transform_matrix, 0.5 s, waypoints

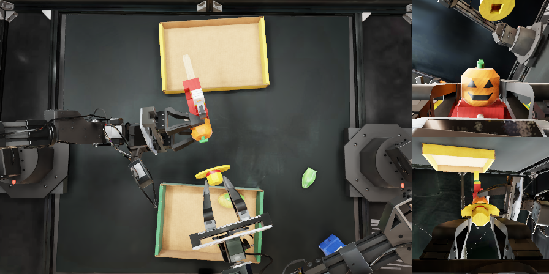R -45 -18 251, 91 27 -33, -27 96 3, 28. L 67 14 226, 3 -100 7, -34 -8 -94, 42. Camera 1 3 847, 7 0 -100, 1 -100 0
right matrix: -0.321 -0.274 0.907 -0.045 -0.066 0.961 0.267 -0.018 -0.945 0.026 -0.327 0.251; gripper: 0.028
left matrix: -0.941 -0.336 0.025 0.067 0.000 -0.076 -0.997 0.014 0.337 -0.939 0.072 0.226; gripper: 0.042

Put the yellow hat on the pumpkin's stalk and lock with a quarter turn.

right matrix: -0.334 -0.265 0.905 -0.029 -0.040 0.963 0.267 -0.013 -0.942 0.053 -0.332 0.250; gripper: 0.017
left matrix: -0.940 -0.341 0.026 0.069 -0.009 -0.053 -0.999 0.017 0.342 -0.939 0.047 0.215; gripper: 0.030
